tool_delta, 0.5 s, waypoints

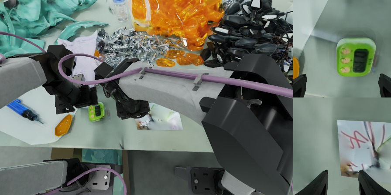R -53 507 163, 1 100 0, 98 0 21, 35. L -240 493 186, 1 100 -1, 97 -1 25, 85. Camera 567, -2 91 41, 100 2 0

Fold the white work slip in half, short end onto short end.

R502498549500500500499 L500500500500500500499
